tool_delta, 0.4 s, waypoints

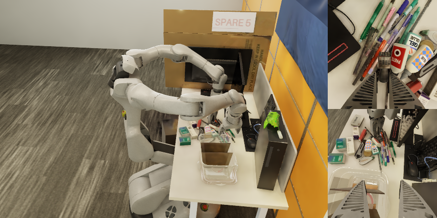R 376 1060 1306, 6 90 43, 99 -9 5, 94. L 336 1219 1629, -8 99 -7, -72 -10 -69, 31. Base. Camera 1245, 0 56 83, 100 0 0

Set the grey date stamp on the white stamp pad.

R500500500501501500501 L501501500501500500492 B500500500
